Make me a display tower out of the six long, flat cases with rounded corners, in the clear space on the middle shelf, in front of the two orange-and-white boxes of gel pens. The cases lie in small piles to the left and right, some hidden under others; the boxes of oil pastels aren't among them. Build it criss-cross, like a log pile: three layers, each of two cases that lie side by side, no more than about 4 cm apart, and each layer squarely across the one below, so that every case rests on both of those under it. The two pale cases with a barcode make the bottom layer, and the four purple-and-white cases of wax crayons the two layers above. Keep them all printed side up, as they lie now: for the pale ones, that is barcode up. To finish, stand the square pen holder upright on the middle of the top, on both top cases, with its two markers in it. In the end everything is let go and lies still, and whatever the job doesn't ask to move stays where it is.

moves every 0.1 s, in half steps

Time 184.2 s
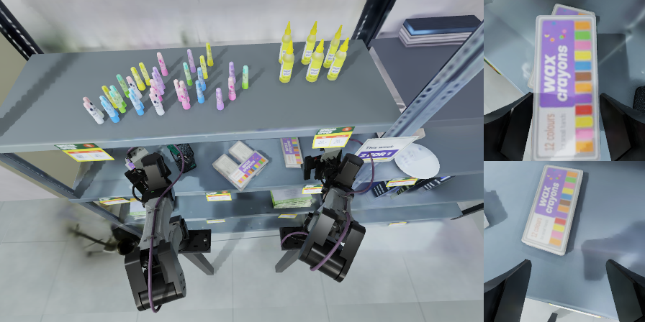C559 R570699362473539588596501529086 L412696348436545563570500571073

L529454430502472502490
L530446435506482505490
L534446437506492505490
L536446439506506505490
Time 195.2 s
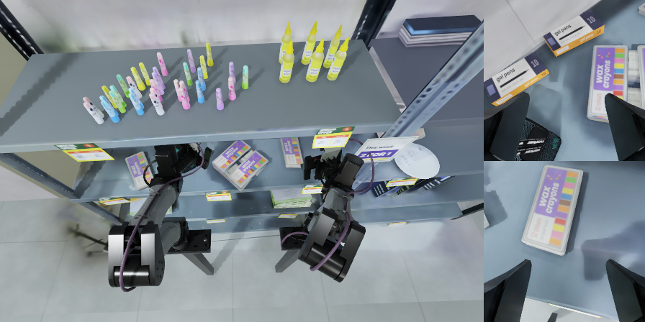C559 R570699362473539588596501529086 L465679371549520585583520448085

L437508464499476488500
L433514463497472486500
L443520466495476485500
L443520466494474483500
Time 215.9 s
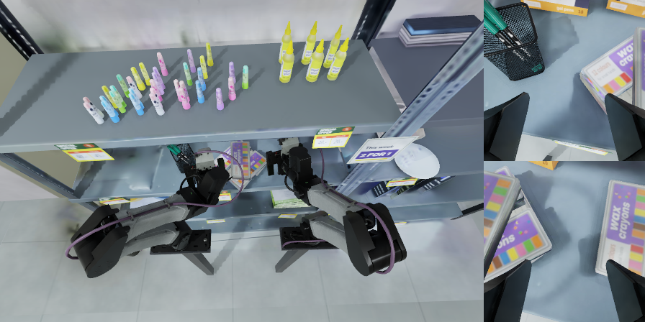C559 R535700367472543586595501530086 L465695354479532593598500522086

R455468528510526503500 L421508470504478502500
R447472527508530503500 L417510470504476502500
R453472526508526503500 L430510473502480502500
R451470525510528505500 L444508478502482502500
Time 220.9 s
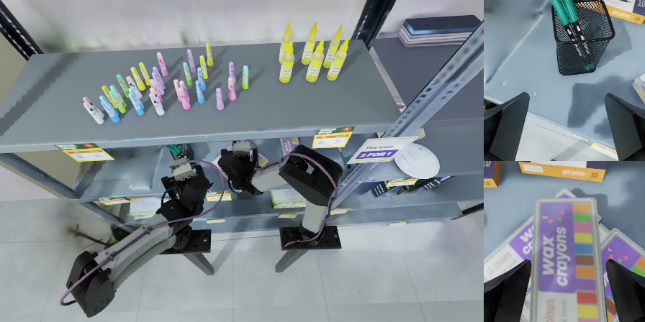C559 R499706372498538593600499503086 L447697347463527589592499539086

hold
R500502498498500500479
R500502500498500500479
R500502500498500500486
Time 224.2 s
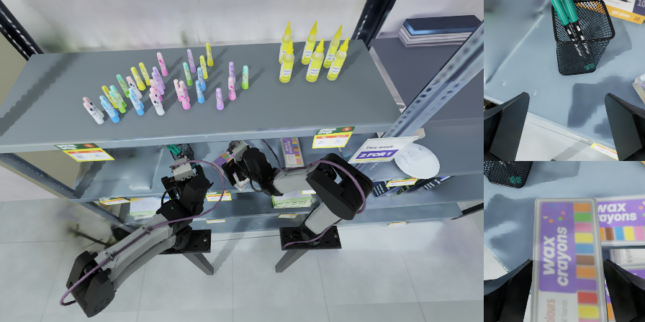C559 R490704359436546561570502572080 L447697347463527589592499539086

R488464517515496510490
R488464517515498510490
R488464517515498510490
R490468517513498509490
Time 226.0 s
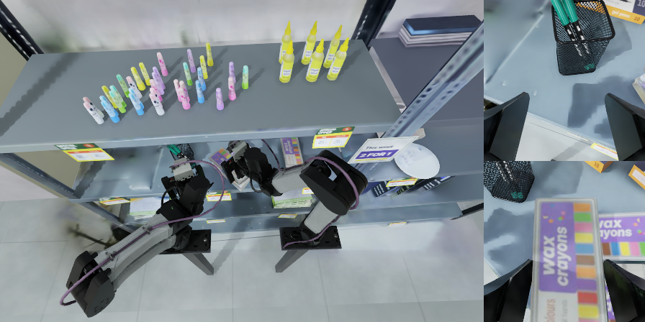C559 R488703362433538563569501572080 L447697347463527589592499539086

R500522500
R500522502
R500518502
R500514500
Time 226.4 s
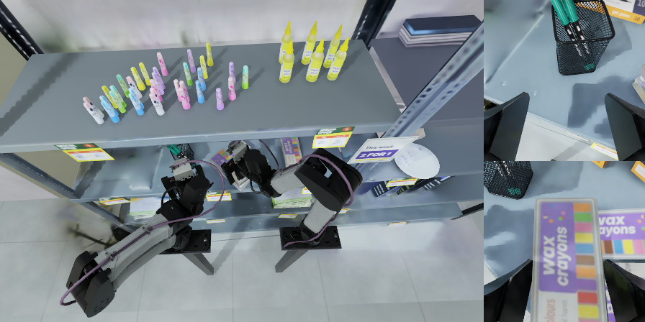C559 R488705363433539563569501572080 L447697347463527589592499539086

R502508500
R502508500
R502508500
R502510500
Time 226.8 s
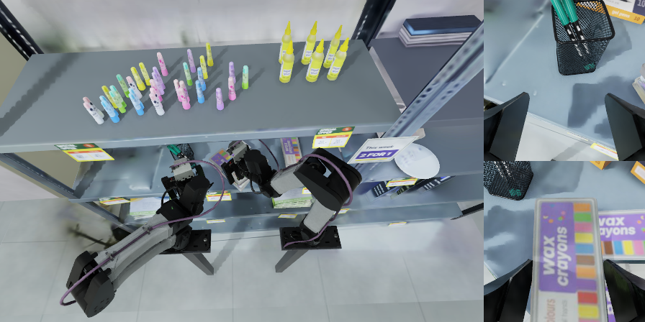C559 R488705363433538564569501572080 L447697347463527589592499539086

R502510500
R502508500
hold
hold
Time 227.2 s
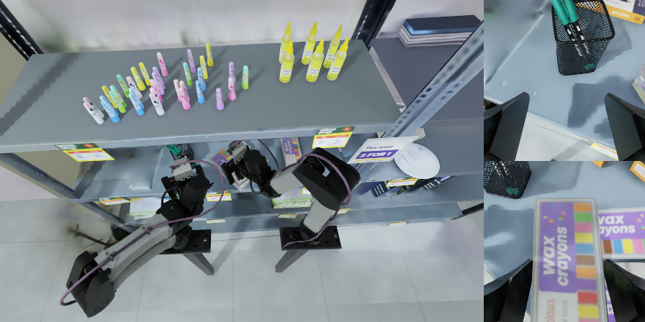C559 R488706363434538564570500572080 L447697347463527589592499539086

hold
hold
R500502498498500500514
R500502498498500500507
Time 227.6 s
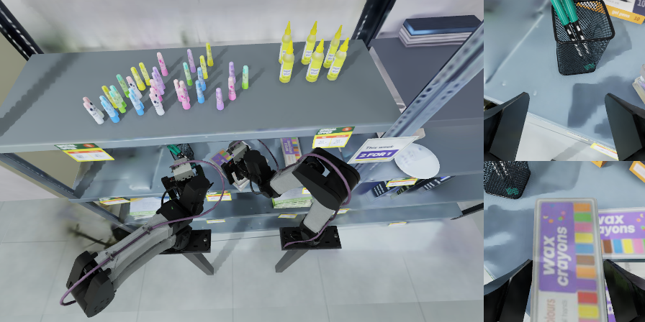C559 R488706363434538564570500572083 L447697347463527589592499539086

R500502498498500500506
hold
R500504498
R500504498
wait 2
R507482493
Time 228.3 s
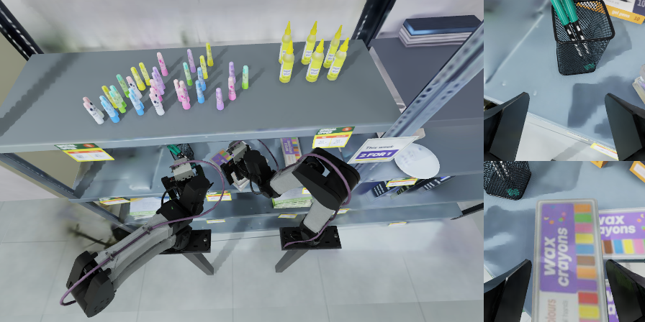C559 R488706363434538564570501572086 L447697347463527589592499539086

R513460487
R531442491498504498500
R544430498500508500500
R567456515496516498500
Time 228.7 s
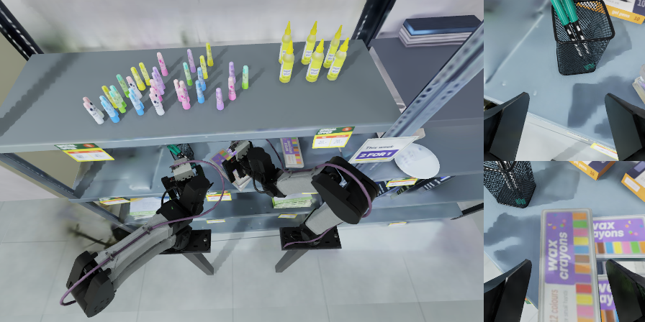C559 R491696362433535566571501571086 L447697347463527589592499539086

R586484528493524493500
R591502535491526493500
R591508533491526493500
R591508533492526495500
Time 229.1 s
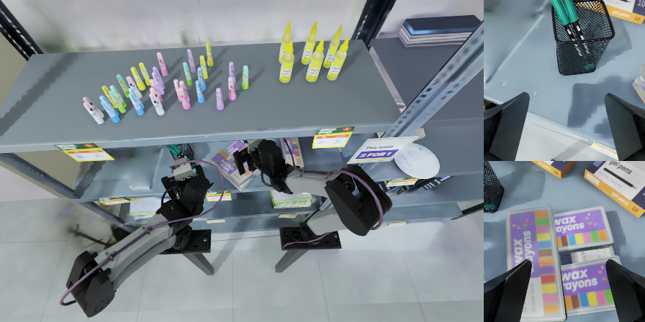C559 R504694368444537574580501560086 L447697347463527589592499539086

R587508531494524497500
R587506533496524500500
R585502532498524500500
R579498534500522502500
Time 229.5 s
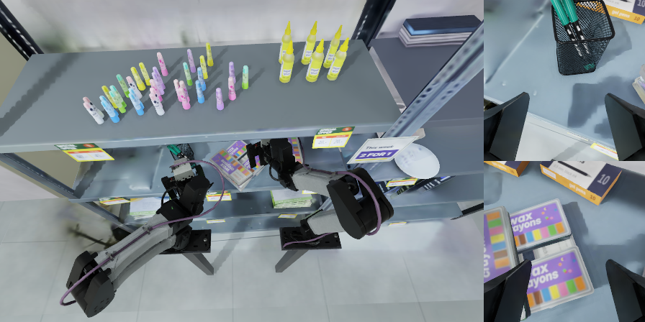C559 R518695375457539582589501546086 L447697347463527589592499539086

R579498532502522502500
R579500532504522502500
R576502529504520502500
R575498533506520503500
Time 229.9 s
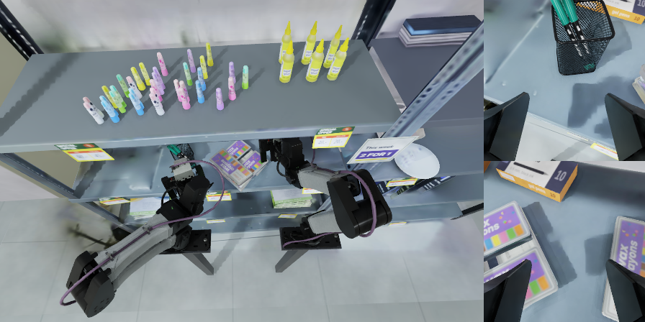C559 R531696381470539587595501532086 L447697347463527589592499539086

R575502535506520503500
R573504533506518501500
R574514529504518500500
R570520525502516500500
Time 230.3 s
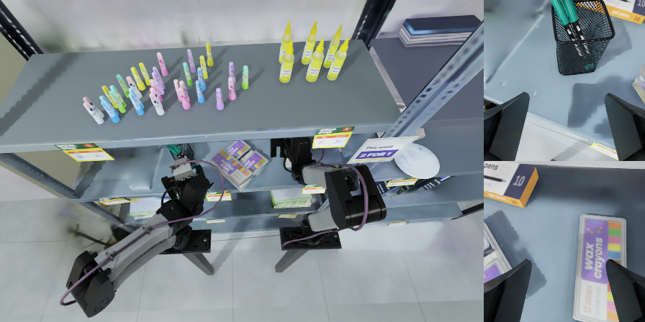C559 R544699386483539591598501518086 L447697347463527589592499539086

R564524520500514500500
R543514514500506500500
R525516508500502498500
R516520506500500498500
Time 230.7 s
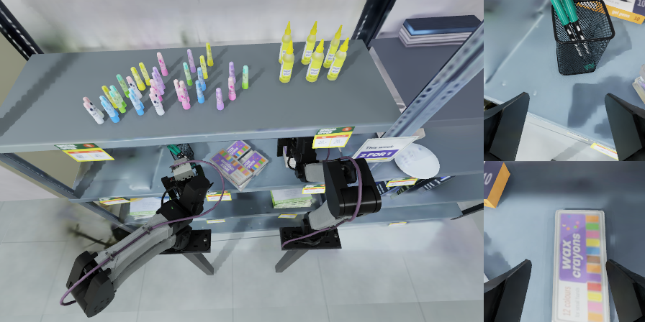C559 R551703388490541591599501510086 L447697347463527589592499539086

R516526506
R518524504498500498500
R516516504
R512510505
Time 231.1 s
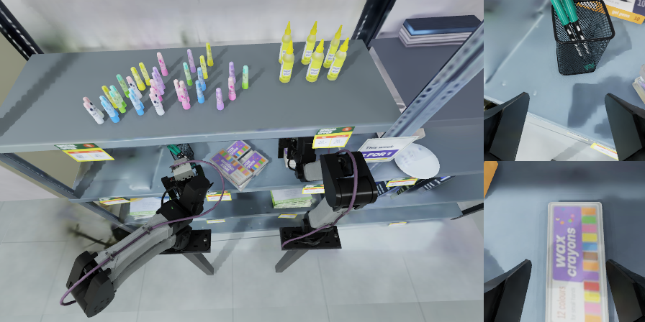C559 R553708388492543590600501508086 L447697347463527589592499539086

R512510505502498498500
R512512503
R512512501500498498500
R510510501
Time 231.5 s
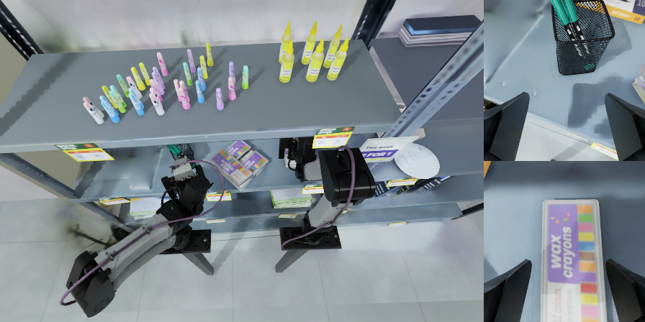C559 R554710388493544590600501507086 L447697347463527589592499539086

R508506501
R504502500
R504500500
R504500498
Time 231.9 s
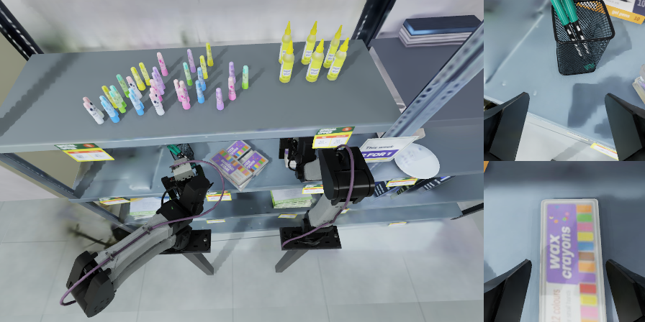C559 R555710389493544590600501507086 L447697347463527589592499539086

R504500498
R504502498
hold
hold
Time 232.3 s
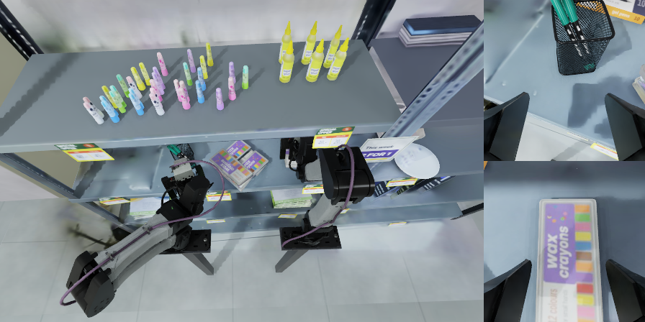C559 R555710388493544590600501508086 L447697347463527589592499539086

hold
hold
hold
hold
R502508500
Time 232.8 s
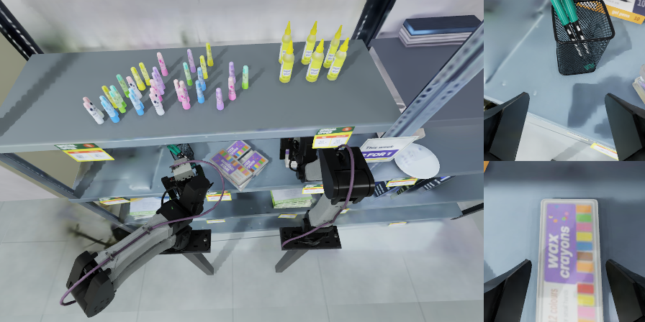C559 R555710388492543590600500509086 L447697347463527589592499539086

R504516500498504500500
R504520500
R504516500
R504512502
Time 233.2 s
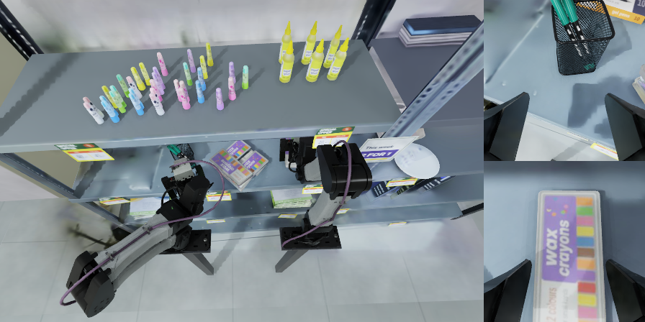C559 R555714388492545589600500509086 L447697347463527589592499539086

R504510504
R504512504
R504504504
R504498504
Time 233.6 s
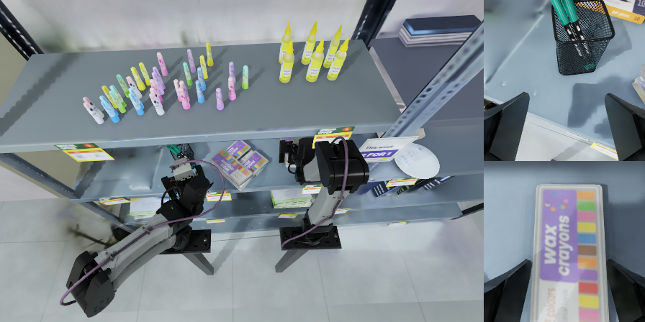C559 R555716388492545589600500509086 L447697347463527589592499539086

R504492504
R504494504
R504496502
R504498502
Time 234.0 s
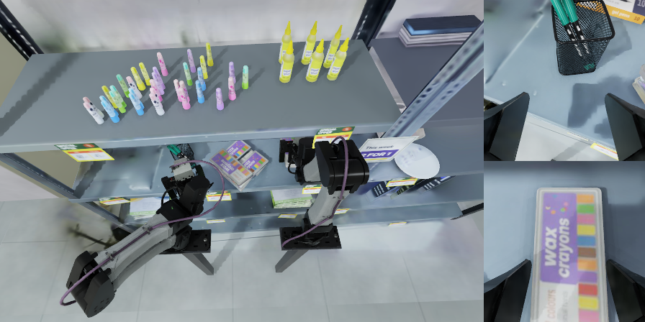C559 R555716388492544589600500509086 L447697347463527589592499539086

hold
hold
hold
hold
R502500500500502500479
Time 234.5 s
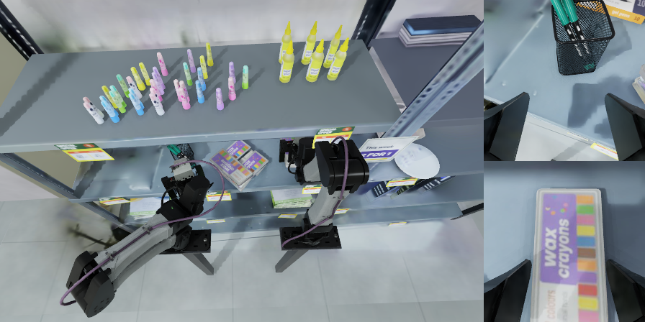C559 R555716388492544589600500509083 L447697347463527589592499539086

R502500500500502500479
R500500500500500502486
R500500500500500502486
R500500500500500502486
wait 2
R500484500
R500468500
R494444497
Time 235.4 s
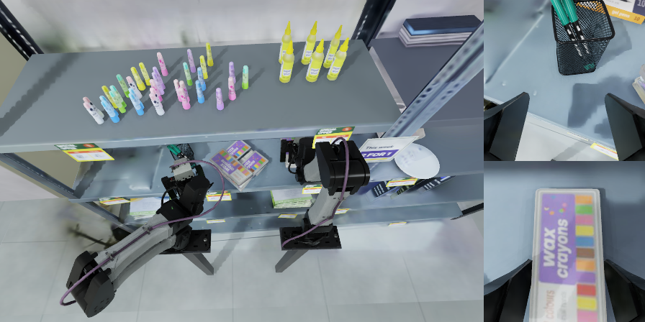C559 R556715388493545589600501508080 L447697347463527589592499539086

R488422495502496500490
R458410498504482500490
R432410501502470500490
R405430501500458500490
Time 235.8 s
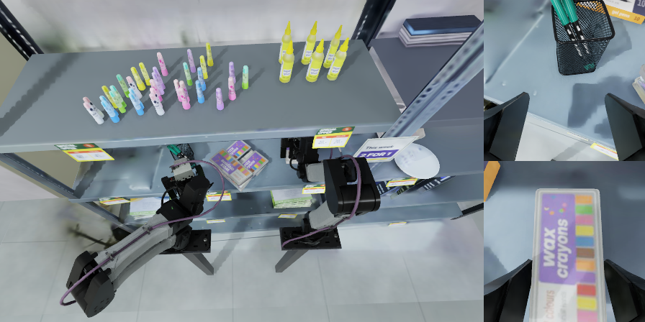C559 R552704387489543589599501512080 L447697347463527589592499539086

R390448495498450498490
R410466493498456498490
R408466491500456498490
R404456493506452499490
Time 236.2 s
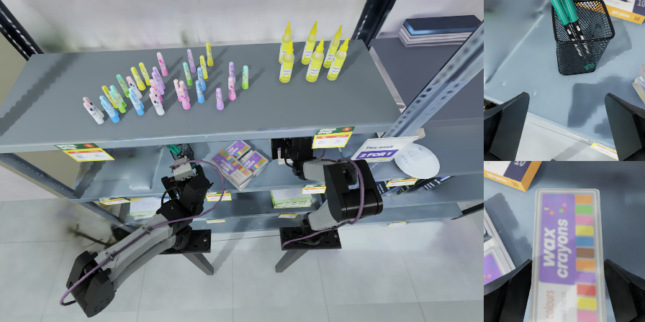C559 R540703385473547584596503529080 L447697347463527589592499539086

R412450497508456499490
R406448497510454499490
R402450492510452499490
R410454493510456501490
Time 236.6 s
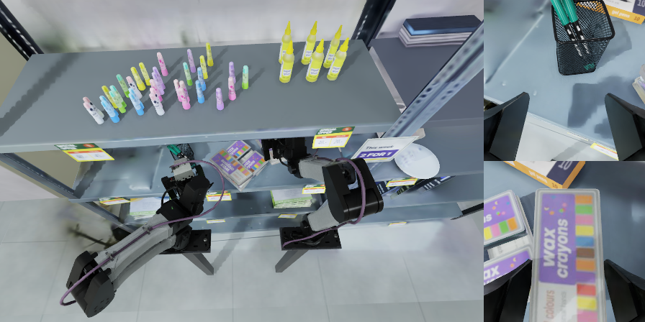C559 R529700383459547578589503546080 L447697347463527589592499539086

R408454493512456501490
R412456495514458501490
R410458497514458501490
R430464499512466501490
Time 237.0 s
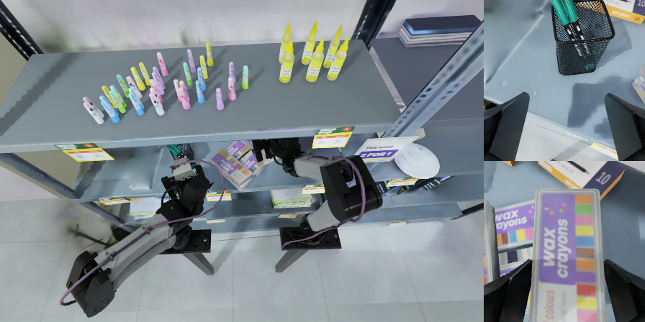C559 R519698382447545572581502558080 L447697347463527589592499539086

R442474500510472501490
R450482499508474501490
R448486499508474501490
R450482501510476503490
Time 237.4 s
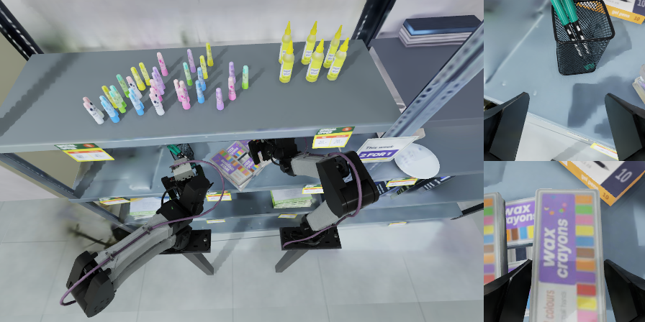C559 R515702380443548567577504563080 L447697347463527589592499539086

R451474503512478503490
R453470507514478503490
R455468508516478504490
R455468510516478506490
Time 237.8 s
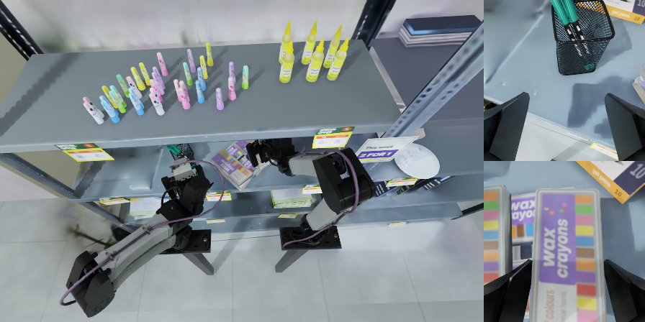C559 R513704379441550564575504566080 L447697347463527589592499539086

R455468510516480506490
R459466510516482506490
R463462510516484506490
R467462511514484505490
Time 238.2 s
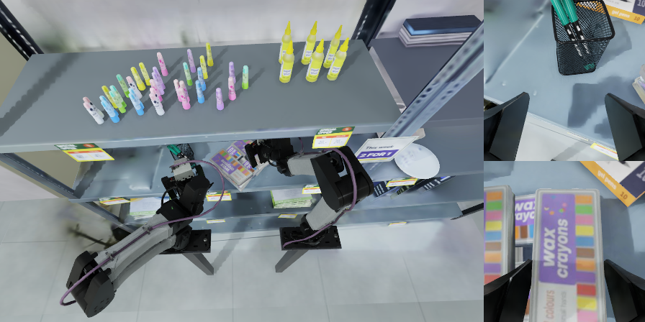C559 R512705378439549563573504568080 L447697347463527589592499539086

R467462511514484503490
R467462511514484503490
R469462511514486503490
R473468507512488503490
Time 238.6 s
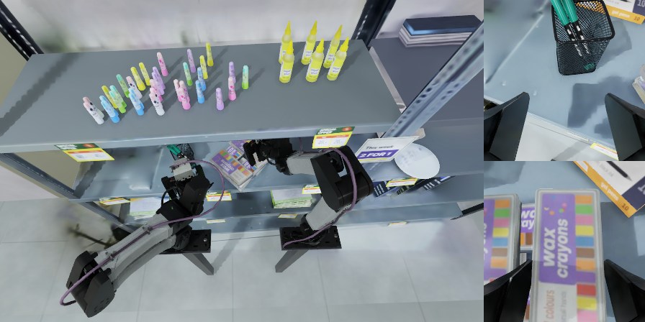C559 R509702380437546562571502571080 L447697347463527589592499539086

R484480502508492503490
R494490501504496502490
R498492502
R500494504
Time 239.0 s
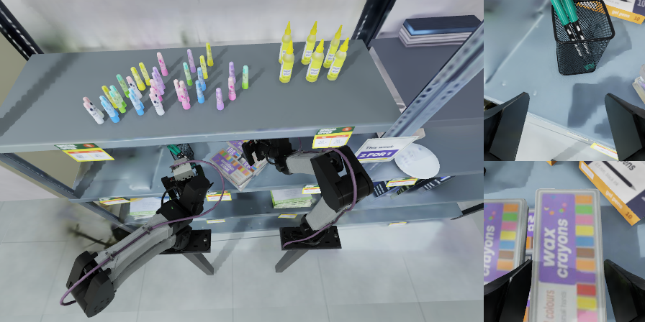C559 R507701379434545561568502573080 L447697347463527589592499539086

R500494504
R502496504
hold
hold
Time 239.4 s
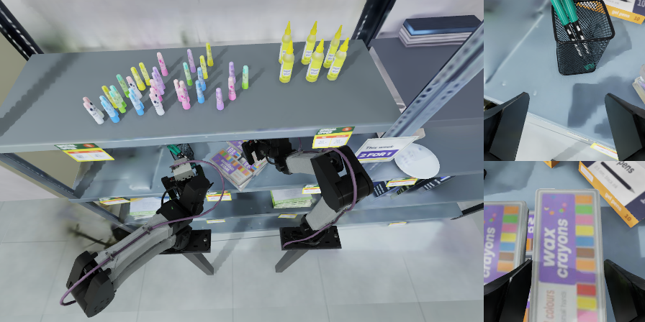C559 R507700380434544561568501573080 L447697347463527589592499539086

hold
R502510500
R502520500
R502528500
R504536496
